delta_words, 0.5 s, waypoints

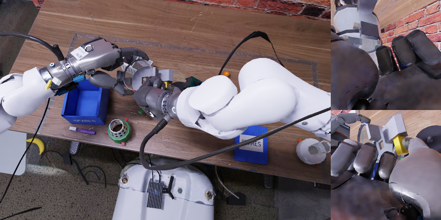R 3 551 277, 17 52 84, 95 -30 -1, 10, tips -45 -154 226, -45 -171 228, -20 -138 138, 3 -141 131, 16 -149 122. L -84 546 312, 56 83 1, 37 -26 89, 87, tips -82 123 214, -85 225 213, -36 150 119, -14 155 117, 2 161 108. Camera 810, 0 93 36, 100 0 0

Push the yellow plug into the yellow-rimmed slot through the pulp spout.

R left 1 up 1 away 1 tipaway 0 open 18t496507504i498495502r500500500 L left 1 down 1 away 1 tipaway 0 close 43t500500500i500500500
